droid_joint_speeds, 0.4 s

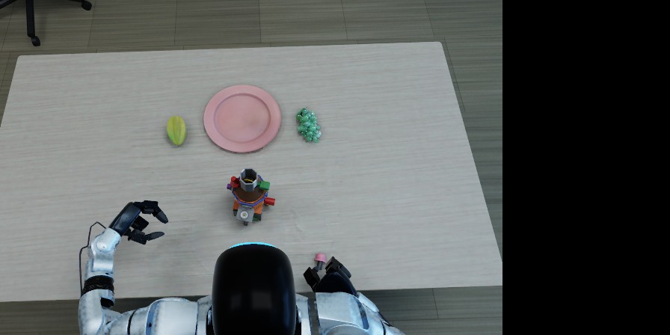R joints 17 -53 32 4 -95 23 -67, 120 -180 37, 38 14 -91, 25 93 25, 22, tips -51 68 119, -49 96 126, -62 41 42. L joints -6 58 0 18 -26 -17 -31, 227 229 140, -19 -86 -47, 98 -21 -2, 22, tips 6 73 131, 6 98 128, 45 43 58. Camera -10 0 1082, 38 0 -92, -4 -100 -1

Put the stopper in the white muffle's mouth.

[0.00, 0.00, 0.02, -0.01, 0.00, 0.02, 0.01, 0.71, 0.000, 0.000, 0.000, 0.000, 0.000, 0.000, 0.000, 0.000, 0.000, 0.00, 0.00, 0.00, 0.00, 0.00, 0.00, 0.00, 0.71, 0.000, 0.000, 0.000, 0.000, 0.000, 0.000, 0.000, 0.000, 0.000]
